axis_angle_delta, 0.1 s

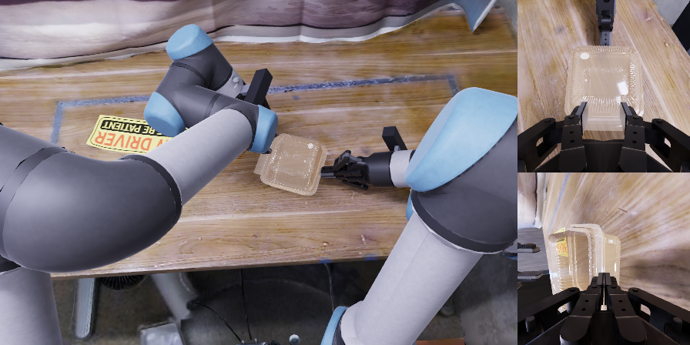R 483 -155 52, 31 79 -53, -19 -49 -85, 1. L 538 -20 118, -20 -49 -85, -93 36 1, 38. Camera -18 32 965, 49 -3 -87, -7 -100 -1

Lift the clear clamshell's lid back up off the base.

right position: 0.0 0.0 0.0; rotation: 0.05 -0.64 0.76 0.1; gripper: 0.0
left position: 0.9 2.3 -2.1; rotation: -0.94 0.35 0.00 6.2; gripper: 3.8
